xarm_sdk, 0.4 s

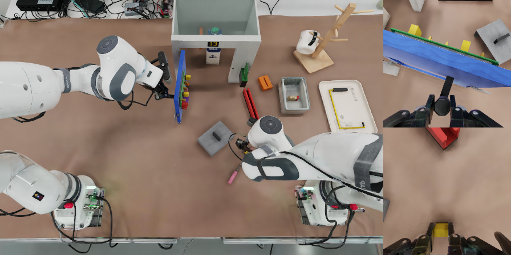R 174 -224 22, 0 1 -100, -43 -90 -1, 21. L 381 140 211, 9 -36 -93, -97 -24 0, 23. Camera -89 21 1043, 35 1 -94, 0 -100 -1
right.set_servo_cartesian([174.4, -224.4, 22.1, -179.7, 0.1, -25.4])
right.set_gripper_position(206)
left.set_servo_cartesian([380.6, 139.7, 210.6, 179.8, -21.9, -76.0])
left.set_gripper_position(226)

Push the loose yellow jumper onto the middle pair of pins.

right.set_servo_cartesian([173.6, -227.9, 41.7, -180.1, -0.2, -25.4])
right.set_gripper_position(0)
left.set_servo_cartesian([380.8, 139.9, 210.6, 179.7, -21.8, -75.8])
left.set_gripper_position(0)
